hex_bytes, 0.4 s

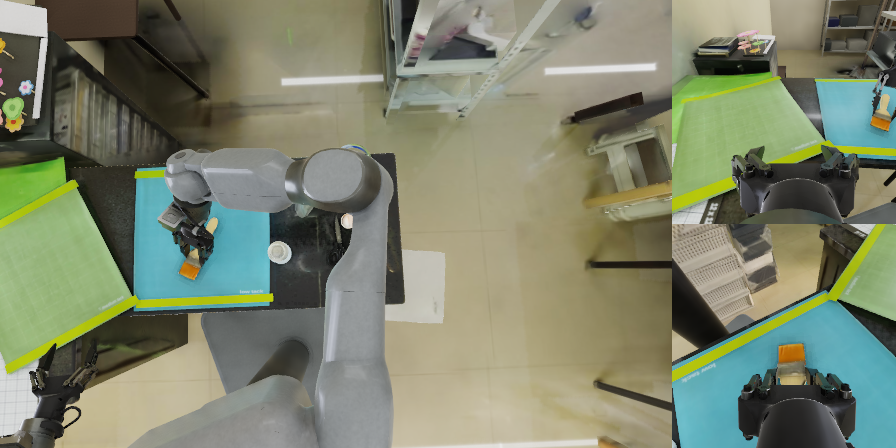R -349 1065 46, -22 84 -50, -89 4 45, 42. L -579 978 -143, -8 59 80, 99 -1 11, 89. Camera 1088, 0 99 13, 100 0 0

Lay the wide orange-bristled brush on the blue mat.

7FB8027F880A80B804495800800800800800800000
